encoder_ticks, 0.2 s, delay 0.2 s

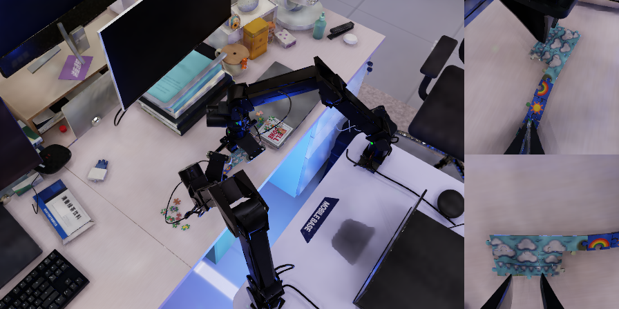R joints 36 133 109 -65 2 -132, 361 -32 23, 1 -2 -100, 17 98 -2, 22. L joints -18 107 47 7 36 40, 339 78 13, 24 -72 -65, -94 -33 1, 0. Camera -120 610 1219, 33 -43 -84, -79 -61 0
2462,3558,3291,1304,2066,542,22,1838,3262,2586,2126,2457,2508,0

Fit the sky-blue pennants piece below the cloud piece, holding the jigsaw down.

2462,3554,3289,1304,2066,541,22,1838,3264,2591,2135,2458,2509,0
